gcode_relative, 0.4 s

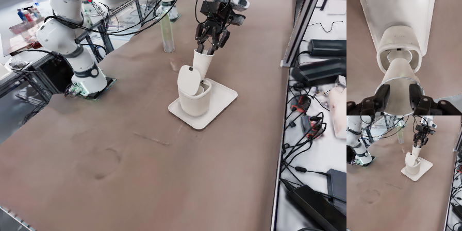R 636 84 259, -19 -56 -80, 93 -37 4, 32. Camera 841 -536 651, -36 56 -75, 90 41 -12

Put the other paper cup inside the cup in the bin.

G91 G1 X-4.3 Y-11.1 Z-35.4 A-1.1 B0.3 C0.8 S32.2
